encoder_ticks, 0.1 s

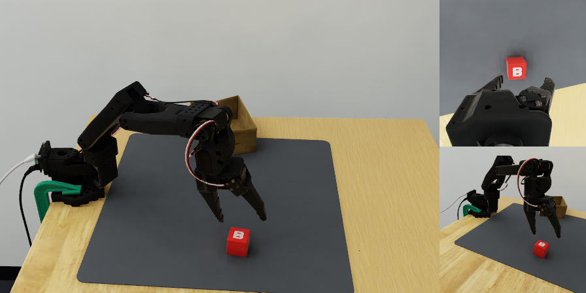R joints 35 40 -50 92 21, 233 -161 64, 11 -8 -99, 95 -28 13, 55. Camera 192 -782 602, 3 83 -56, 100 -4 0
2445,2502,1477,3096,2289,55

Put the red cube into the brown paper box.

2447,2497,1486,3086,2294,55
